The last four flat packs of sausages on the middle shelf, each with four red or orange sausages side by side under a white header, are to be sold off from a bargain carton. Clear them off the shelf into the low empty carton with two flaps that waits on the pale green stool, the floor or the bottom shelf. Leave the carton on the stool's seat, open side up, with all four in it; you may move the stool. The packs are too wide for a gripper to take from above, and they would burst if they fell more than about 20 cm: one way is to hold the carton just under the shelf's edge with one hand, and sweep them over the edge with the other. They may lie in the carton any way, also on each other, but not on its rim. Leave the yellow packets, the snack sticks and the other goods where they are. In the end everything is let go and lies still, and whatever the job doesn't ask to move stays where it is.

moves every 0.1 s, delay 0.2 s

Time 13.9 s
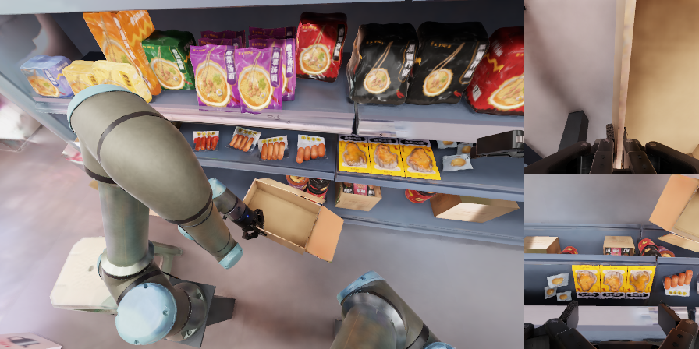C558 R605588307508589545401500517087 L491710306549584479544497590007

L503500497
hold
hold
hold
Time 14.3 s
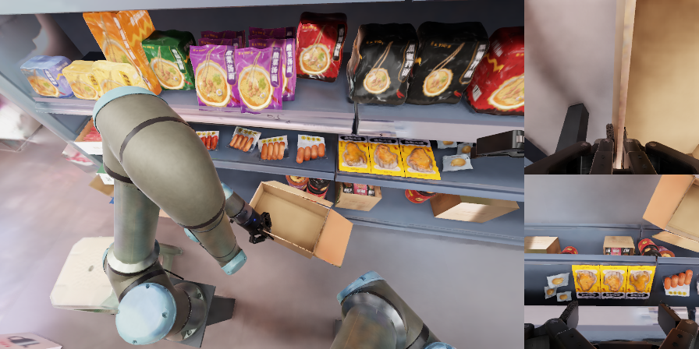C558 R605588307508589545401500517087 L494710304550584478545497589007

hold
L505503504501500500494
L519510513505497502494
L540519525510494504494
L561524532514490504494
L575524533516487500494
L581520527516485496494
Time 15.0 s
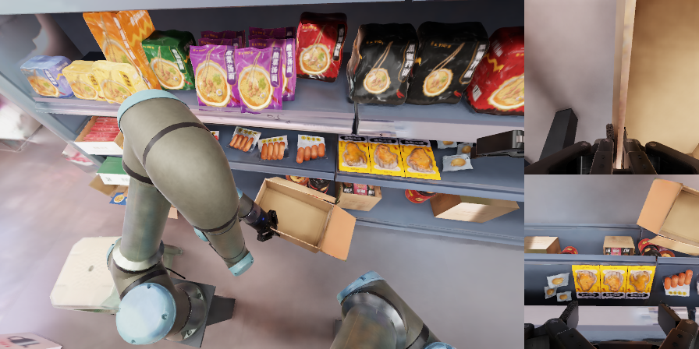C558 R605588307508589545401500517087 L506715311548587490539489591007

L577515518515485493494
L564508509511487493494
L542504503507491494494
L519501501502496497494
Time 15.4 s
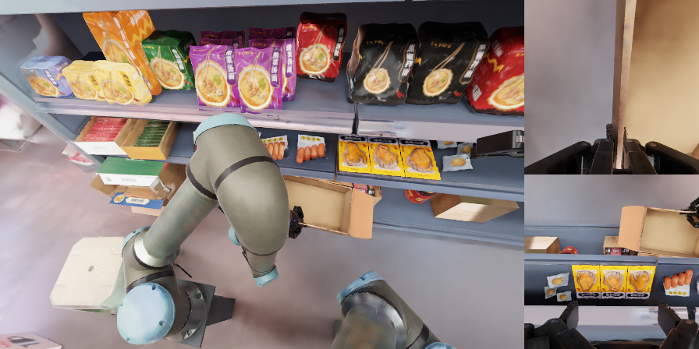C558 R605588307508589545401500517087 L534721319553583516520469593007

L505501501
hold
hold
hold
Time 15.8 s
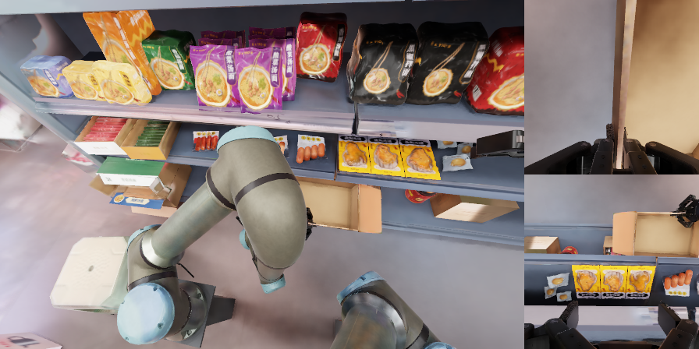C558 R605588307508589545401500517087 L539722320554582520516467593007

hold
R501501501
R502505505
R505512511
R506520517498500500500
R507527522
R505533527498500499500
